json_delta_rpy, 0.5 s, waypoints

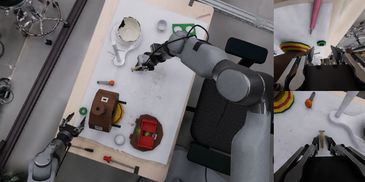R 553 -440 21, 36 43 -83, 76 -65 -1, 22. L 624 -70 37, 23 -68 -70, 95 32 0, 56. Camera 399 -233 1037, 8 -11 -99, -78 -62 1

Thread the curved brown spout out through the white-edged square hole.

{"right": {"position": {"x": 3.9, "y": 3.8, "z": -9.6}, "rotation": {"roll": -0.1, "pitch": 0.0, "yaw": 0.0}}, "left": {"rotation": {"roll": 0.1, "pitch": 0.0, "yaw": 0.0}}}
